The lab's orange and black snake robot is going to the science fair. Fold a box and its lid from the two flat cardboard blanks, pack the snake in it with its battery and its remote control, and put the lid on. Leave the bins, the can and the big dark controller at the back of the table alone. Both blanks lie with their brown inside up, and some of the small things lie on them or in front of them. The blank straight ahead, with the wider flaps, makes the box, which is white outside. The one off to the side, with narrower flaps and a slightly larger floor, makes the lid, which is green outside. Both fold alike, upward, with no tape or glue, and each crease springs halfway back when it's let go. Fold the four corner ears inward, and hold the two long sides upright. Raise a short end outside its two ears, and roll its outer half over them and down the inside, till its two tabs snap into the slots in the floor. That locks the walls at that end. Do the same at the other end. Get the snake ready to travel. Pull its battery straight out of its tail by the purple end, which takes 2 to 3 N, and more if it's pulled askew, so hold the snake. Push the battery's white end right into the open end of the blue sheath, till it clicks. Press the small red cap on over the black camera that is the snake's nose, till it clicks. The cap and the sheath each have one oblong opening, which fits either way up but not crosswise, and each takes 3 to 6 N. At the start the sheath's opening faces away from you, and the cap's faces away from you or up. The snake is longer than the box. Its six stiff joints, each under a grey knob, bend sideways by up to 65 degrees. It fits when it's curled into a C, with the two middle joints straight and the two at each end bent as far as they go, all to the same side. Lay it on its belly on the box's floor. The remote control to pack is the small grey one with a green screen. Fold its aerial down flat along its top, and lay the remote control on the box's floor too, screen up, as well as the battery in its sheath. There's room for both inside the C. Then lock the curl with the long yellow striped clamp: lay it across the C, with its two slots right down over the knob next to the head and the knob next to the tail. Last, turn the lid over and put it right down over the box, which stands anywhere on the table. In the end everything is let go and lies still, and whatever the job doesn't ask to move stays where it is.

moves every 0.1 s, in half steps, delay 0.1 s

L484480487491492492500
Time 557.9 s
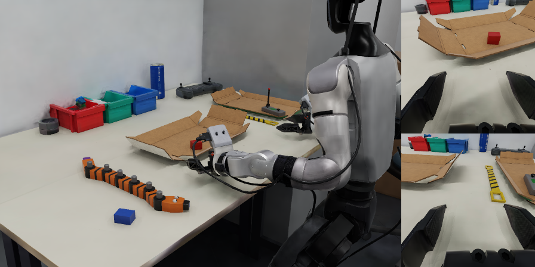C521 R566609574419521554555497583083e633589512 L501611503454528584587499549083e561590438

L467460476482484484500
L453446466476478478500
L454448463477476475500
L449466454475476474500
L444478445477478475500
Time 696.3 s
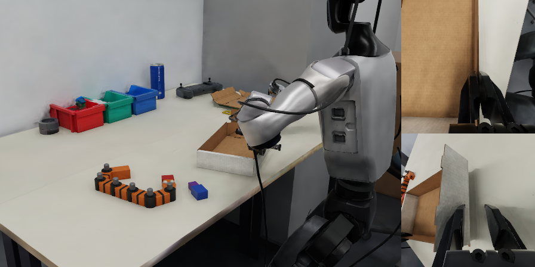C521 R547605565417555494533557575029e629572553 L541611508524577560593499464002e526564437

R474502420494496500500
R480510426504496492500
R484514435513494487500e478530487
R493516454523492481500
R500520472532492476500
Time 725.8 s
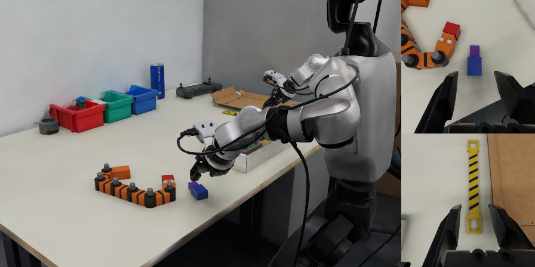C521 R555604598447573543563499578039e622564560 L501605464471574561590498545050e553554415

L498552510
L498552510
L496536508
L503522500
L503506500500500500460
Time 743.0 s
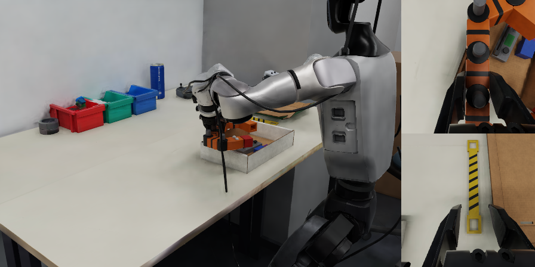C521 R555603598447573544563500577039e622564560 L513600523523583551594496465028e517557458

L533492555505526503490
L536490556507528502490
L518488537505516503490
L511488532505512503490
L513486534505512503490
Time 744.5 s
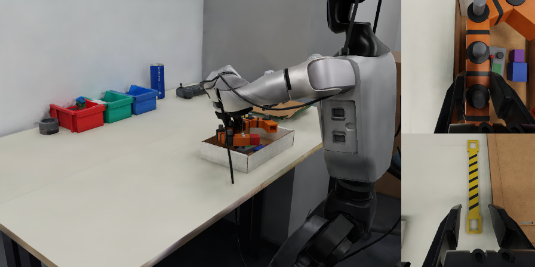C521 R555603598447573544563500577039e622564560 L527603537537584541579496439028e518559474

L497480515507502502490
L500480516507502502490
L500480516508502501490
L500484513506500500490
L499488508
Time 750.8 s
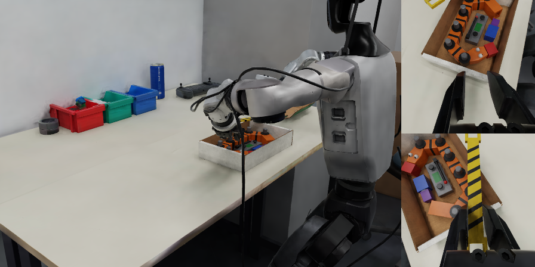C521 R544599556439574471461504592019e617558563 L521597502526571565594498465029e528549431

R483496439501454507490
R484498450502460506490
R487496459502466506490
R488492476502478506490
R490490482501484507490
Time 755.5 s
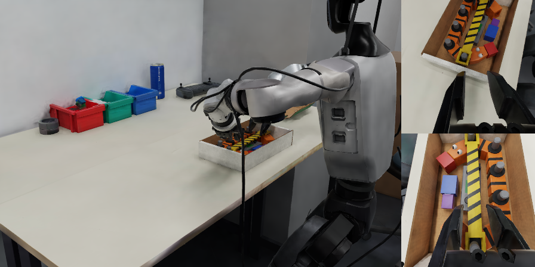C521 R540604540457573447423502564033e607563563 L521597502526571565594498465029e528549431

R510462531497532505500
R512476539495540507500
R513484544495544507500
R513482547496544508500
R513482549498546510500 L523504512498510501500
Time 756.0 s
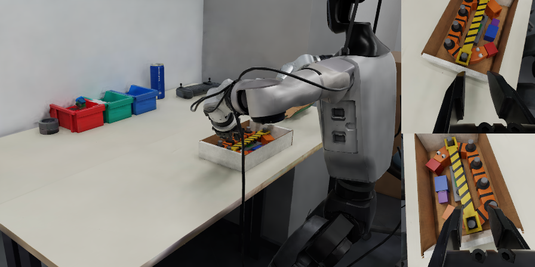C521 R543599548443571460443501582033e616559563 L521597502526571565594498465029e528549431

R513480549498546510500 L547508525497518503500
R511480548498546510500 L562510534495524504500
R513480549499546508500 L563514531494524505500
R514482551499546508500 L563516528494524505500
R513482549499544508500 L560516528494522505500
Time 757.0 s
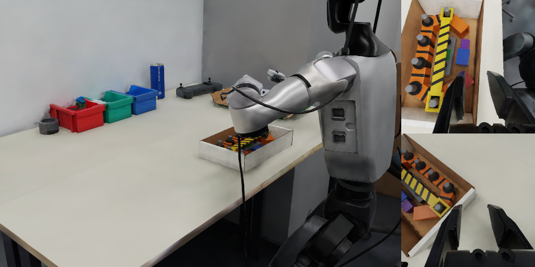C521 R549597568425566500500500600037e629555560 L542600513541573554581497442029e522560443

R504488523500518506500 L514504507498506504500
R505488522501516504500 L504502505
R507492520500516503500 L500500503
R505490519500516503500
R504490517500516503500 L497498503
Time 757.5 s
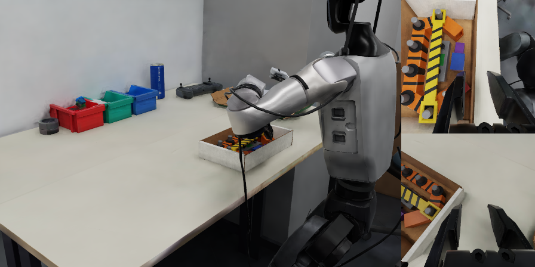C521 R551596573425565510513501599037e631555559 L545601514543574551579497439029e521561446

R505492519500514503500 L497498503
R503492513500510503500
R502494509501506502500
R501494507
R501494504
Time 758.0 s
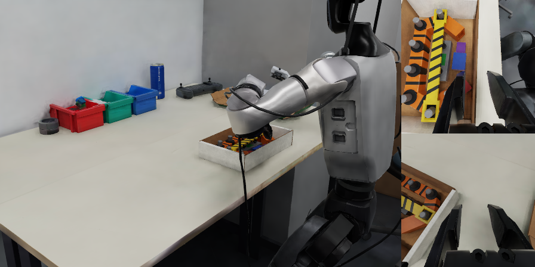C521 R551595575425564516521501598037e631555559 L544601514542575552579498439029e521561446

R501494502
R501494502
R500496503
hold
hold
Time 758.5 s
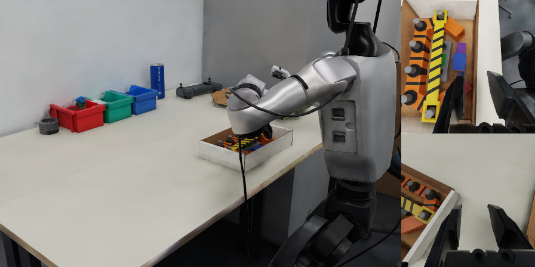C521 R551595575425564516521501598037e632554558 L544600514542575552579498439029e521561445

hold
R506498510501514502500 L495518497500504500500
R513500518501530502500 L491536492
R514500520501538504500 L485550489500506500500
R513496518501538504500 L484552487500506500500
R513496518501538504500 L488534492
R513498518501540504500 L496516495
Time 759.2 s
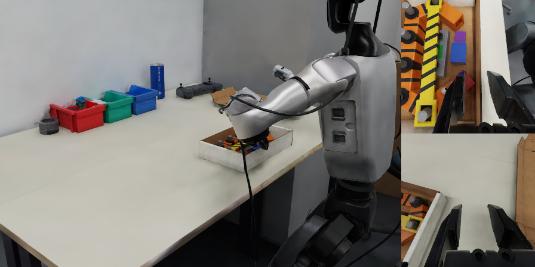C521 R554595580430563535543499590037e633556557 L542608512543575550577499436029e522563444

R514500517500540503500 L502504499499502498471
R515500518500540503500 L503504497499500498471
R515502518501540502500 L502504499499500498486
R514500517503540503500
R516502516501538502500 L480502485500482500500
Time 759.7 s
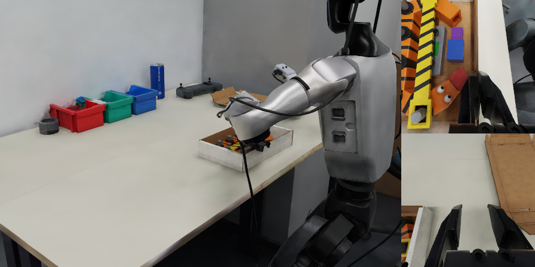C521 R558594587445560558572499569037e632562557 L542609512544575549576498435002e523563442

R518504516501538502500 L460502471500466500500
R517504514501538502500e481542493 L446500457499454498499
R519506513503540500500e477546491 L441500455499450498499
R520504515504540499500 L440500456499450498499
R522500520507540499500 L440500456497450500499
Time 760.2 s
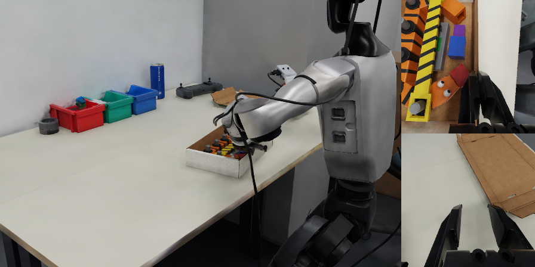C521 R561595590462559571588500547037e628569555 L533609505530574560590499456002e526558435

R521506516507540499500 L439500455497452500499
R521506516507540499500 L436500455498450501499
R522506513507540499500 L434498459500452500499
R523506512506540498500 L431498461500452500499
R522506510506540498505 L426498465500452500499
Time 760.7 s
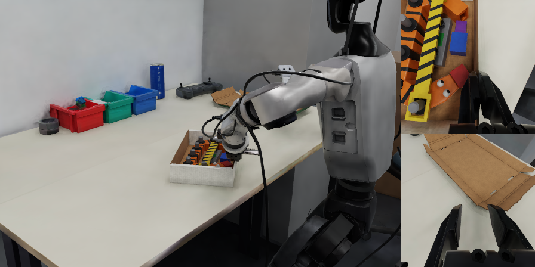C521 R567596594486557581598499517037e621577552 L522609496508574566599498490002e531550428

R522502513509540498505 L423498468500454500499
R545502522511546488500 L419498472498456501499
R553492532517546483500e443520457 L416500471498456501499
R525500511512540493500 L416500474498458501499
R523498509510540494500 L414500475500458500499
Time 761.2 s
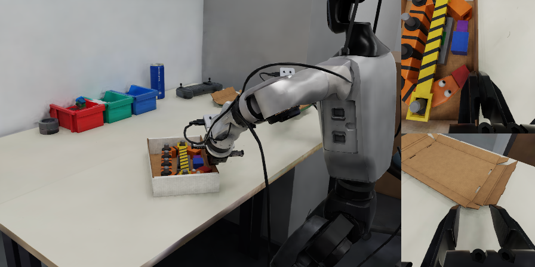C521 R572598596513554583599498485041e605591537 L506609491487574566598498521002e532547427

R518498506510538497500 L413500474498458501499
R514500504510538497500 L413502471497458500499
R515500506512538495506 L415502470497458500499
R514500504510536497506 L415502470497458500499
R513498503510536497500 L415502467497458500499
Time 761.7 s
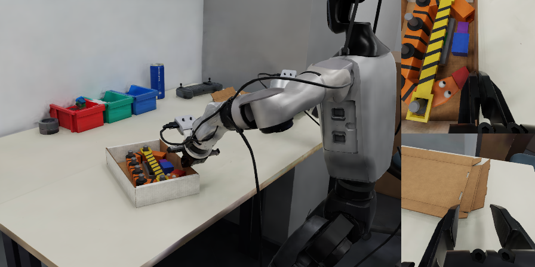C521 R578600599541550576589497454045e595590534 L488609488469574560588498548002e530553429

R511496504510536497500 L418502467496458498499
R501494502509522495500 L444504471496470498499
R493490501507506496500 L472504476496484498499
R485488497506496498500e488498489 L491502484496494498499
R479484497507494499500e488498489 L494502487
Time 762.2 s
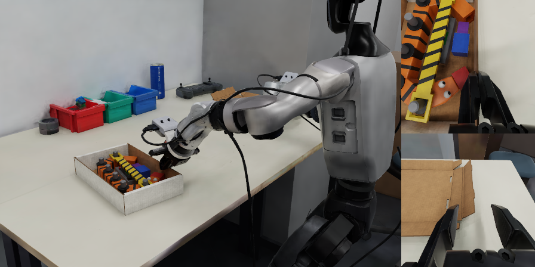C521 R583602600558547566576497435046e589588533 L476609486458574553577498564002e527557433

R479482500507492499500 L497502487
R478480502507492499500 L497502487
R480484501506492500500 L497502490497496500525
R487490500 L498502491497498500525
R494494500 L499498498500500500517
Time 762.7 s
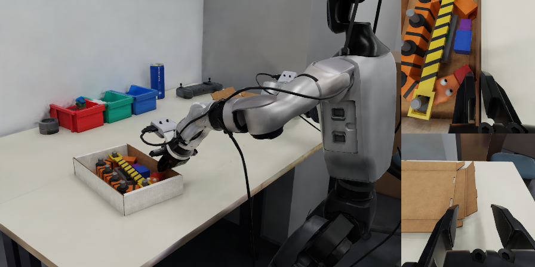C521 R581600600556546569578498437046e588588532 L476610484457575550575499566017e527556433

L501494507
L501496507
L500496506
L500496506
L500476506
L500460503
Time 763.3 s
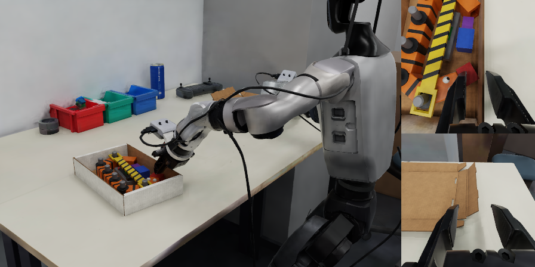C521 R581599599556545570579498438046e587588532 L475609483457575550575499566026e527556432

L501456502
Re482496484 L503474503
Re479494481 L503478503
R506500500 L501478502
R508498504 L500476500
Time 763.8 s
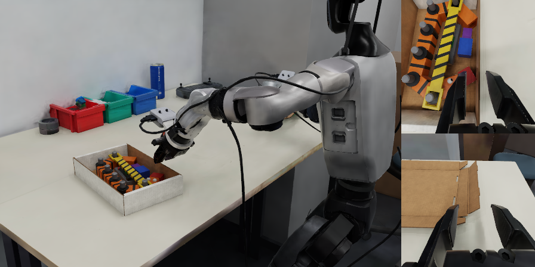C521 R580599599555546570579499438046e585587530 L476603484457575550575499566026e528552432

L498480501
R496502498e479492481 L498482501
Re476490481 L500484500
L500482500
R507498502 L501486502
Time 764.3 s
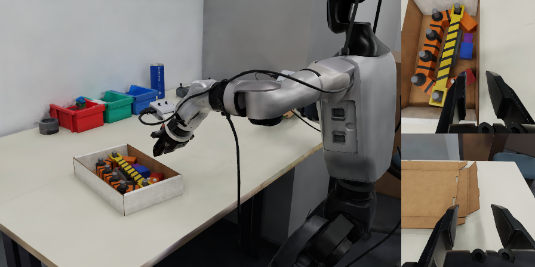C521 R580599599556546570579499438046e583586528 L475598484457575550575499566026e528550432

L500492500
R496502498e488494492
Re488494492
hold
hold
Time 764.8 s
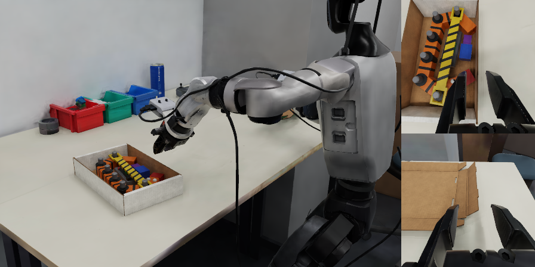C521 R581600599556545569578498438046e582586527 L475597484457575550575499566026e528549432

hold
hold
hold
hold
hold
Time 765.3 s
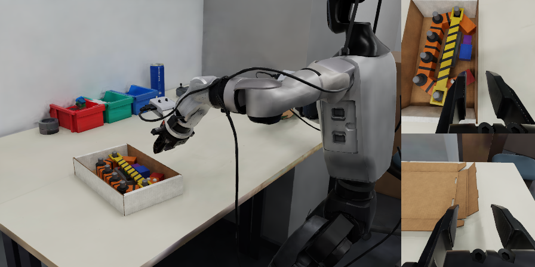C521 R581599599556545570579498438046e582585527 L475597484458575550575499566026e528549432

R511522517492502506500
R523542533485504513500
R529560544479504518500
R529568544474502519500
R515546527482500513500
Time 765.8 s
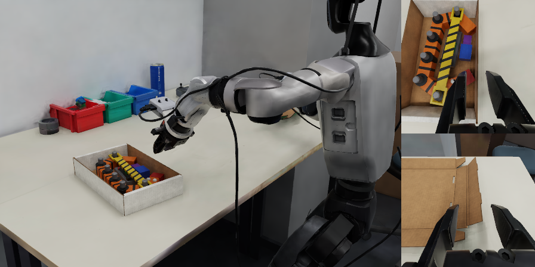C521 R585605606554553565577499436047e583585532 L475597484457575550575499566026e528549432

R502526512488500507500
R493510504495500504486
R494502505498500501486
R497500505500500503475
R497498505500500503482
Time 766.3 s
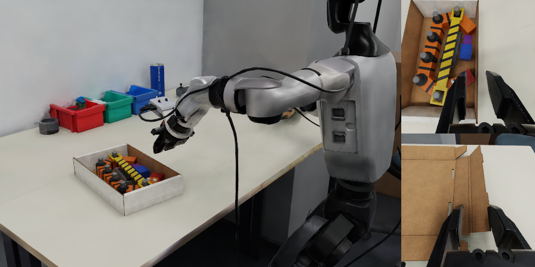C521 R586609609552559561577497437030e583583536 L475597484457575550575499566026e528549432

R498498504500500503474e490492501
R500500503500500500482e492494499
R504502499499502498493
R506502500
R503502500
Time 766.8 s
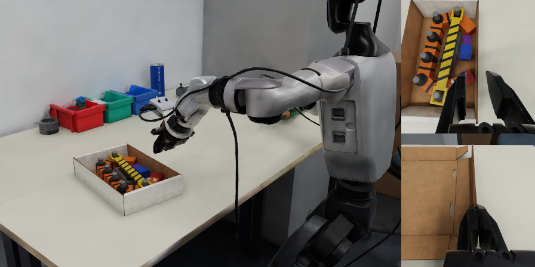C521 R585609609551560562578499437002e582582536 L475597484457575550575499566026e528549432

hold
hold
hold
R494502490500484500498
R482500479500468500498
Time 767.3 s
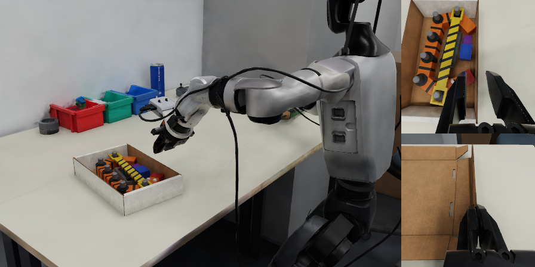C521 R585609609551560562578499437002e582583535 L475597484457575550575499566026e528549432

R474496472500458500498
R464492473501454502498
R463490474503452503498
R470490483503466503498e525518479 Le502500499
R479490494501482504498e519510497 Le502500499
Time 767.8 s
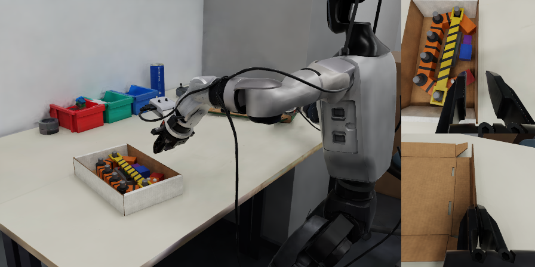C521 R581610603533560573592496461002e587588527 L475597484457575550575499566026e528549432

R484494500501494504498e514506507 Le502500499
R483496489501482504498
R475500477500466503498 L513498515501514502500
R469496469500456503498 L526494528504530502500
R460494468501452504498 L531492537505540503500
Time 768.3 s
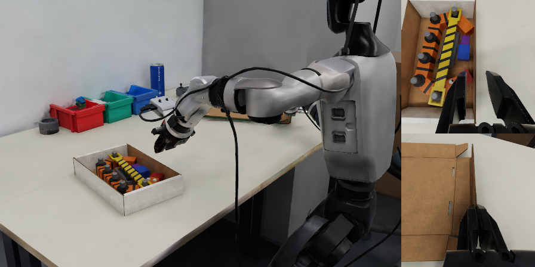C521 R579610600521560577597497476002e592591526 L477596485460575553578497563026e528549432

R459494467501452504498 L534494537505542503500
R462494467501452504498 L535498536504542505500
R462496464498452504498 L536496540505542503500
R465496464498452504498 L536494540505542503500
R464496463498452504498 L536494540505542503500
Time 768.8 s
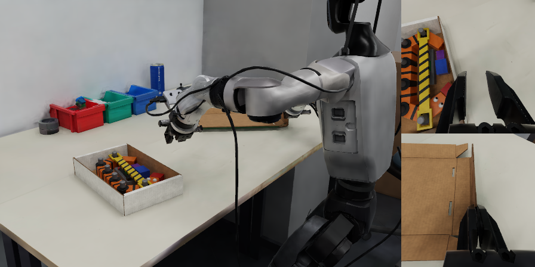C521 R572610594493561579599497510002e601594523 L484594493477571567593497536026e527549432

R466498463498452504498 L538498542503542503500
R466498463498452504498 L539500543503542503500
R468500462498452504498 L541506552503542503500
R467500460497454503498 L542512559501542502500
R471500462497458503498 L541516567501538502500
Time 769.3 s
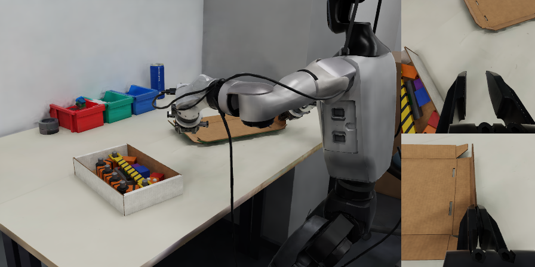C521 R565609587466561572590498544002e611595525 L492592504498567574600497505026e524552436

R475500464497462503498 L538522567498534501500
R482500473497470503498 L535522557496528501500
R482500473497470503498 L532522557496526501510
R484502474497472503498 L533524558496526501510
R488502476497474503498 L532524560496526501506
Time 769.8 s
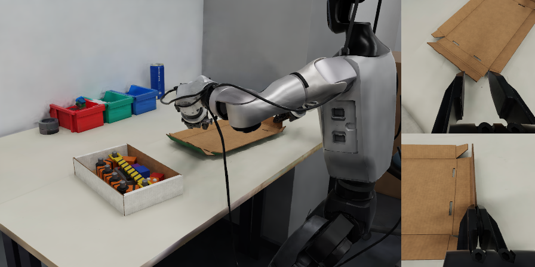C521 R560609580448561560574498567002e618593528 L500595518516566573598498481033e520558446

R492500481495482504498 L521516540497518503500
R489500478497476503498 L510510518497510503508
R484500472497466503498 L507506505498504501507
R481500469498462501498 L507500505
R484502472497466503498 L508498506
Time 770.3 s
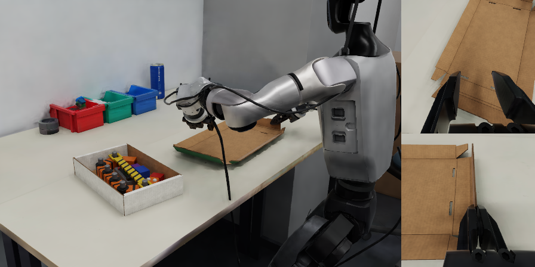C521 R555609574434561544555498584002e624590533 L503598524522568570596497473043e518560453

R488502476497472503498 L508498506
R495502488497486503498 L508500506
R498502491496488501498 L505500506
R498500491496488501498 L503498503
R497500490497484500498
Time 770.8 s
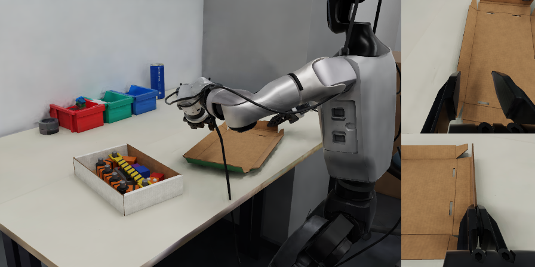C521 R553609570428561533541499591002e627588536 L504598524523568570596497472043e518560453

R495500488497484503498
R495500491498486501498
R500500497498494501498
R504498505
R505498506
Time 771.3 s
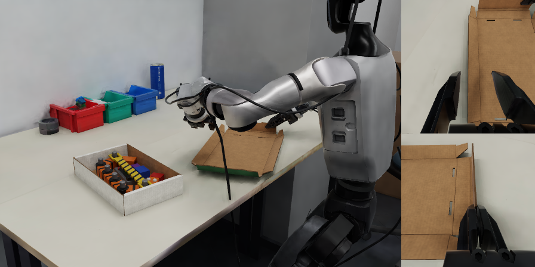C521 R551610567425561524530500595002e628586539 L504598525523568570596498471043e518560453

R506498508
R506498508
R506498508
R506498508
R505498506
R504498505
hold
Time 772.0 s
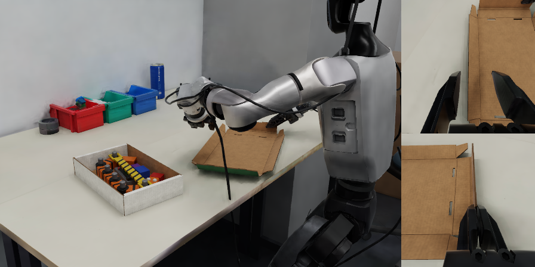C521 R552609568425561524531501595002e628586539 L504597525523568570596498471043e518560454

hold
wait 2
L501526517488502495500
L503550534476502487500
L500570534469500484500
L496580517468496487500
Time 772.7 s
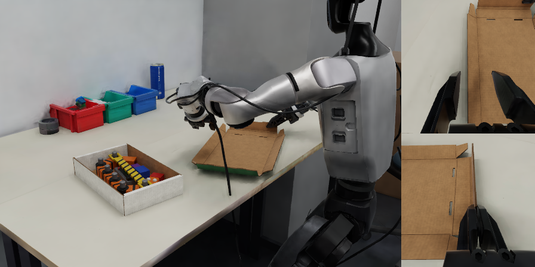C521 R552609568425561525532501595002e628586539 L505602531528572563595490469043e518562462

L497580500479496494500
L499574493490498498500
L507548489
L515526490
L519510492
